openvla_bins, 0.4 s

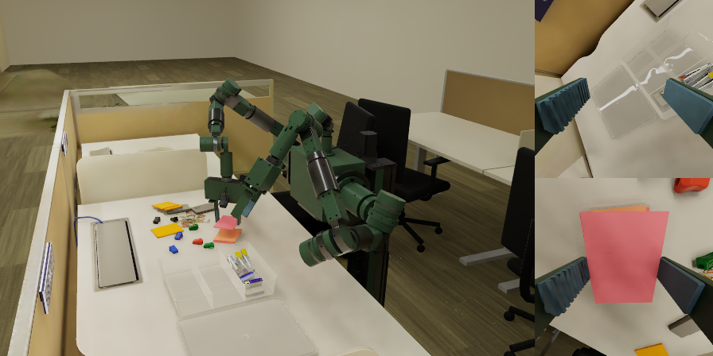R -141 150 1714, 0 94 34, -96 -9 26, 75. L -68 89 1250, -53 85 6, 18 4 98, 86. Base. Head -18 46. Camera 791, 0 -94 -34

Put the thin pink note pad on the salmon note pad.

129 158 130 131 114 122 191 128 128 128 128 128 128 255 128 128 128 128 128
